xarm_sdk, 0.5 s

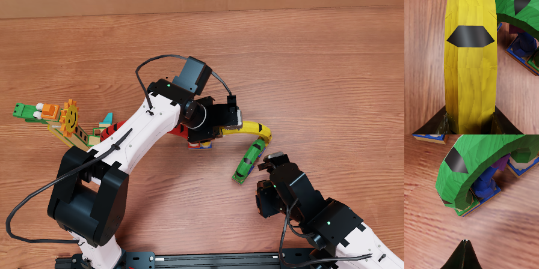R 176 -109 91, 44 37 -82, 31 -92 -25, 0. L 317 -11 111, 0 -50 -87, -100 -1 0, 28. Camera 19 24 908, 34 1 -94, -2 -100 -1
right.set_servo_cartesian([176.3, -108.6, 91.2, -163.2, -31.5, 9.6])
right.set_gripper_position(0)
left.set_servo_cartesian([316.9, -11.3, 111.3, 179.7, -30.1, -89.4])
left.set_gripper_position(261)

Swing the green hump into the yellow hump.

right.set_servo_cartesian([173.8, -111.0, 90.4, -164.6, -39.0, -1.4])
left.set_servo_cartesian([314.0, -9.3, 101.5, 178.5, -28.9, -88.8])
left.set_gripper_position(0)
